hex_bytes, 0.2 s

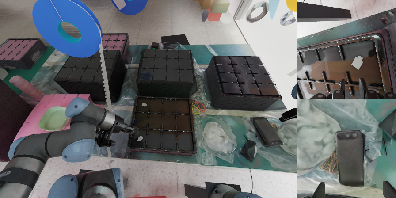R 645 582 234, 0 100 0, -100 0 -7, 87. L -99 612 193, 51 86 -1, -82 49 31, 26. Camera 764, -4 84 54, 100 5 0

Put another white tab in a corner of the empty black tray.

8008008008008008000006F785E6777EE722913B43
